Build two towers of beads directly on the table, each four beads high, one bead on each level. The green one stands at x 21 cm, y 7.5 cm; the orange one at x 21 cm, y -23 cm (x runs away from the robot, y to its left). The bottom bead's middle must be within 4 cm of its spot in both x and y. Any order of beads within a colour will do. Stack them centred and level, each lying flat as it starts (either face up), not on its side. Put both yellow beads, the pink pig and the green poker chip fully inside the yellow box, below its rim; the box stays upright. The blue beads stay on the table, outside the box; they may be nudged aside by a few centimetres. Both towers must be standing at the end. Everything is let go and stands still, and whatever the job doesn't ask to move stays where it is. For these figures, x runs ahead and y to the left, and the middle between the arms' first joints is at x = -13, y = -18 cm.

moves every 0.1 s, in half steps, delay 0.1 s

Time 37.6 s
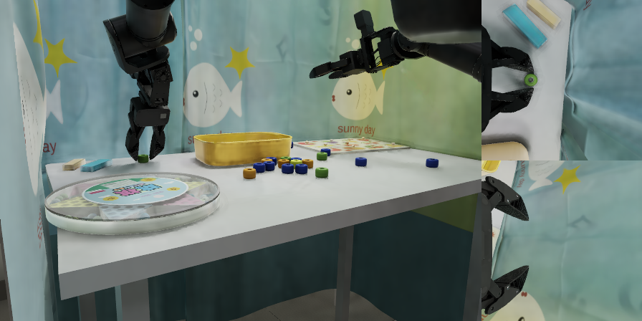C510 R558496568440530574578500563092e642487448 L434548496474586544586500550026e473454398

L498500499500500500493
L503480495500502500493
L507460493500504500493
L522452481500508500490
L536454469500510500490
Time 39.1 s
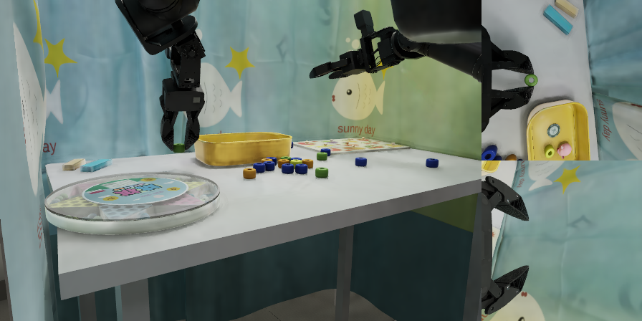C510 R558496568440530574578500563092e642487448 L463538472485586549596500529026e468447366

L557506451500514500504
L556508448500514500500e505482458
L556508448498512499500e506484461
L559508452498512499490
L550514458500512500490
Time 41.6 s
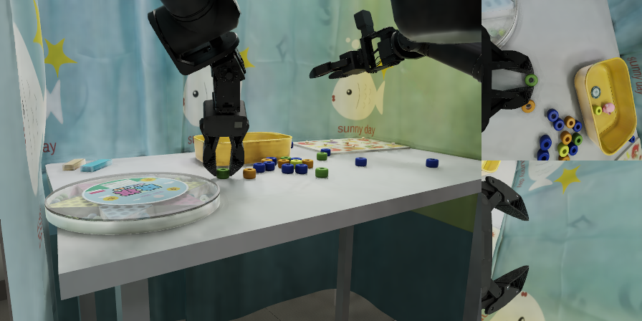C510 R558496568440530574578500563092e642487448 L487548452495586551600500509026e470443354

L498500499499500502514
L498500499499500502513
L502498501500500500510
L501496503
L506482502497502498500
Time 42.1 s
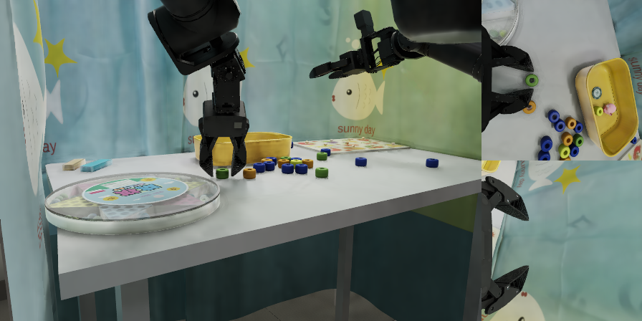C510 R558496568440530574578500563092e642487448 L486548452495586551600501509037e470442354

L510468499493504500500
L521458501487510501500
L537458497480514502500
L541466502481514500500
L537474509486512500500
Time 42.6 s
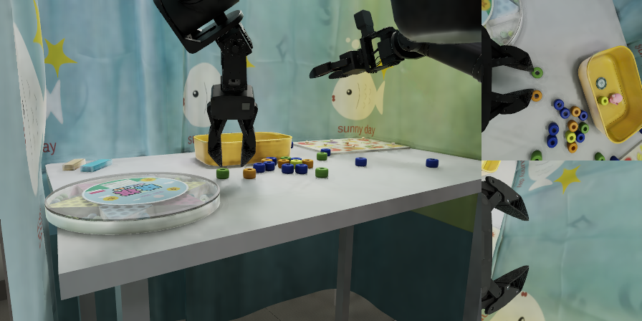C510 R558496568440530574578500563092e642487448 L495541449500593536600501499037e469444358

L527484505490510501500
L516490508496506500500
L513496501494504501500
L515498498493504500500
L517498499493504500500
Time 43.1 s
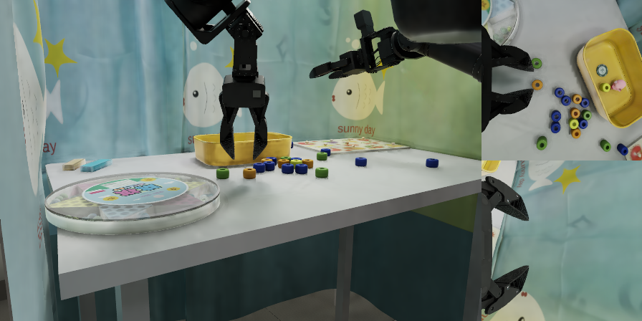C510 R558496568440530574578500563092e642487448 L499539449501595530600500494037e469448364

L510498499494502501500
L512498500496502500500
L510502499496502500500
L507506500497504501500
L507508500497504501500
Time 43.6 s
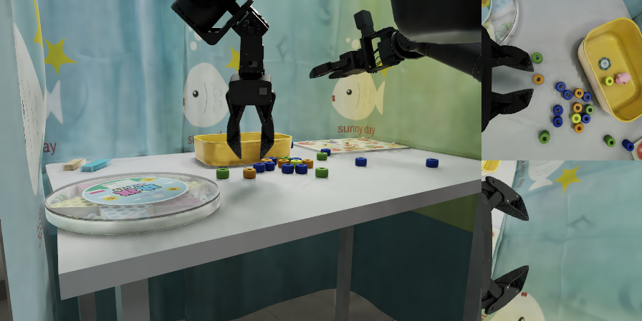C510 R558496568440530574578500563092e642487448 L502539449501597526600501492037e470451367

L506506499
hold
hold
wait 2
L496510510
L491520518
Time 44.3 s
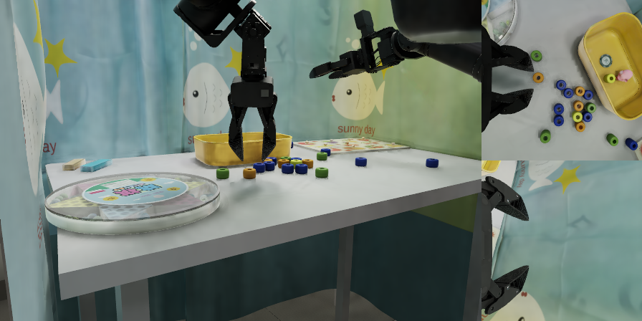C510 R558496568440530574578500563092e642487448 L502541450501597525600501491037e471453369

L492526516
L496528510
L500528504
L501528503
L501522498
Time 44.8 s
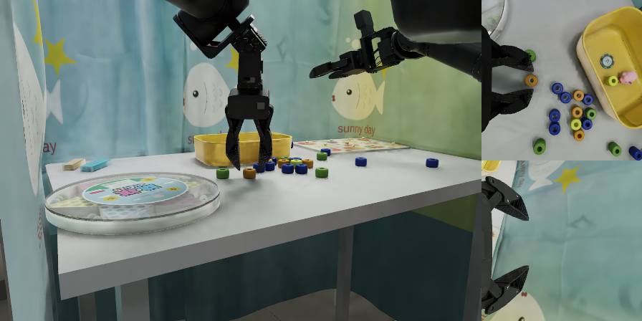C510 R558496568440530574578500563092e642487448 L501547452501597526600501491037e472455371

L502514497
L501506498498500499481
L500504500498500499481
L500502500500500500486
L500500500500500500493
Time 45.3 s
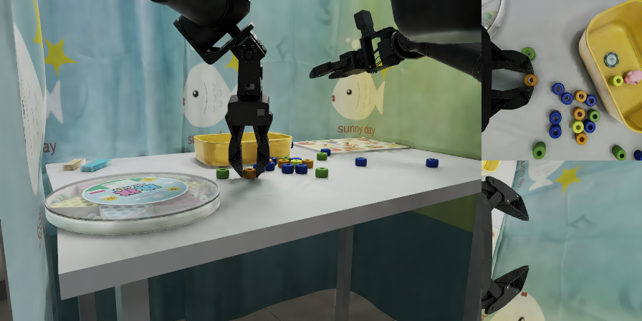C510 R558496568440530574578500563092e642487448 L501549452502597525600500491026e472456372

L505482503500502500493
L508464505500506500493
L521452523502516501490
L534452533502524501490
L552464542503526499490
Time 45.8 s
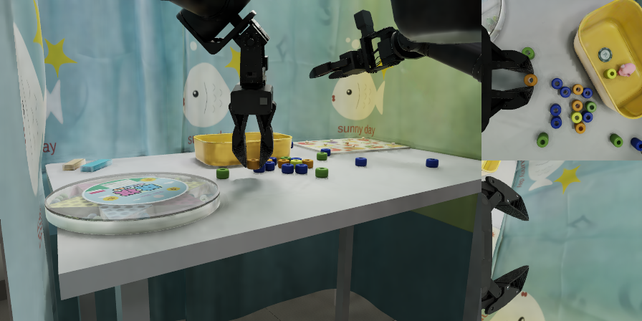C510 R558496568440530574578500563092e642487448 L505541454504597523598500481026e472456376

L554476541503526499490
L557486541503526499490
L556492542502526501490
L559496542500526500490e506494573
L559498542500526500490e503486575
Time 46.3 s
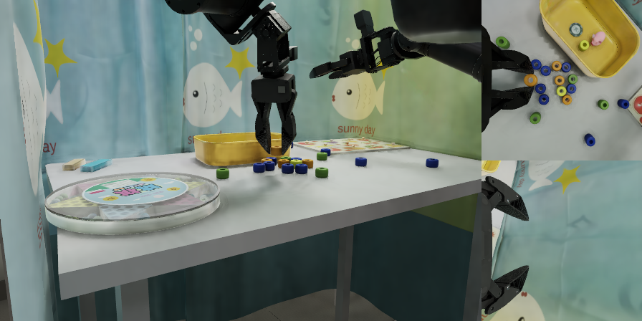C510 R558496568440530574578500563092e642487448 L520538464510597523591500459026e476460391

L550500541501528503490
L556502538500528500490
L558500539500526500490
L556500538500526500490e514476572
L557502541502526501490e512466574
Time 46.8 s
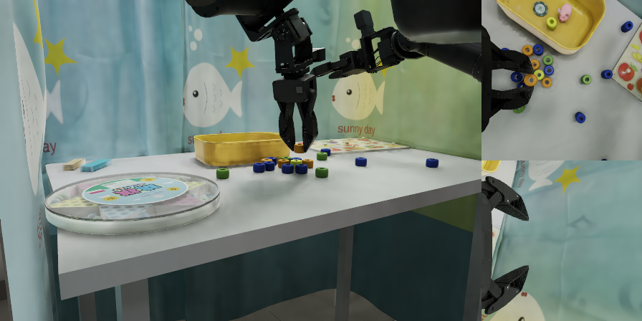C510 R558496568440530574578500563092e642487448 L535538473516597520579499439026e480457408

L550504541502528504490
L555506537499528502490
L555508537500526500490
L549514535502524501490
L538518526501520503490e524468553
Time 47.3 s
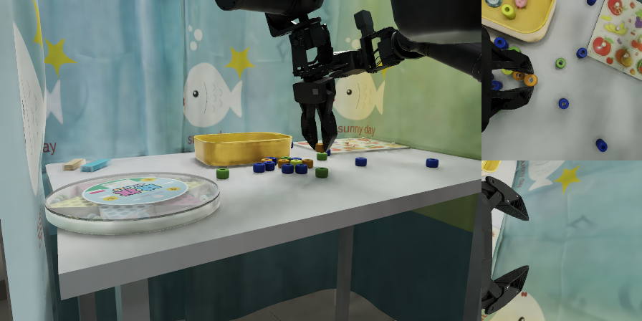C510 R558496568440530574578500563092e642487448 L548541483519597516563501423026e485451424

L530516519499516502490e520470543
L516516515499514502490
L511518512502512501490
L509518508502508501490
L508514505499506502490
